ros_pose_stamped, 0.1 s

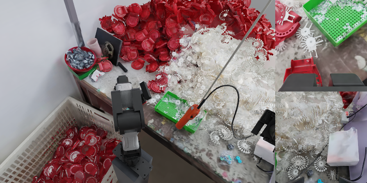R 340 -197 659, 72 2 -69, 3 -100 0, 74. L 232 359 469, 56 -25 -79, -57 -81 -15, 1. Camera -202 7 1302, 49 39 -78, 62 -78 0
right_pose: {position: {x: 0.3399, y: -0.1965, z: 0.6586}, orientation: {x: -0.919, y: -0.013, z: -0.395, w: 0.005}}
right_gripper: {position: 0.0740}
left_pose: {position: {x: 0.2321, y: 0.3588, z: 0.4691}, orientation: {x: 0.894, y: -0.309, z: 0.322, w: 0.026}}
left_gripper: {position: 0.0013}

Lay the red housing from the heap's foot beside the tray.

right_pose: {position: {x: 0.3398, y: -0.1965, z: 0.6583}, orientation: {x: -0.919, y: -0.014, z: -0.394, w: 0.005}}
left_pose: {position: {x: 0.2305, y: 0.3561, z: 0.4624}, orientation: {x: 0.899, y: -0.299, z: 0.316, w: 0.041}}
left_gripper: {position: 0.0000}
